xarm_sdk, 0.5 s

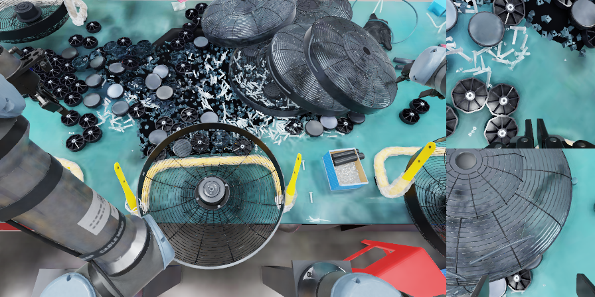R 572 -588 235, 36 11 -93, -44 -86 -27, 87. L 514 508 185, -11 -29 -95, -76 -60 27, 9. Camera 86 -5 819, 42 0 -91, 0 -100 0
right.set_servo_cartesian([572.3, -587.7, 235.3, -163.5, -15.0, -31.3])
right.set_gripper_position(843)
left.set_servo_cartesian([513.5, 507.9, 184.8, 164.4, -8.8, -49.2])
left.set_gripper_position(84)

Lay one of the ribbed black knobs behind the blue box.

right.set_servo_cartesian([572.4, -587.6, 235.4, -163.5, -15.0, -31.2])
right.set_gripper_position(850)
left.set_servo_cartesian([494.0, 553.2, 83.0, 179.8, 5.7, -45.6])
left.set_gripper_position(782)
